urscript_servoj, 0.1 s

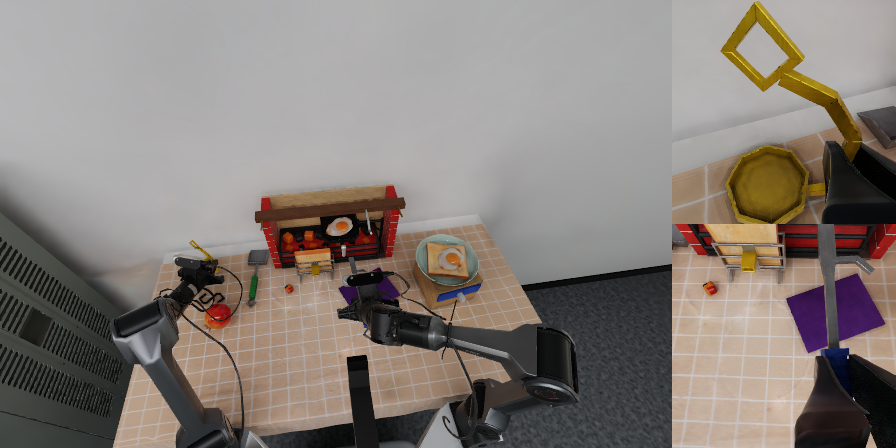R joints 62 83 -57 -40 54 78, 249 -65 190, 62 7 -78, 9 -100 -2, 18. L joints 26 125 -61 58 -48 -29, 502 384 72, 88 -27 -38, -30 -95 -2, 9. Camera -121 14 939, 65 -4 -76, -10 -99 -3
servoj([1.0740, 1.4464, -0.9951, -0.6957, 0.9420, 1.3589]) # right
rq_move(208) # right
servoj([0.4547, 2.1852, -1.0639, 1.0106, -0.8405, -0.5037]) # left
rq_move(231) # left

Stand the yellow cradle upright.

rq_move(255) # right
servoj([0.4624, 2.1907, -1.0544, 0.9788, -0.8912, -0.4680]) # left
rq_move(255) # left
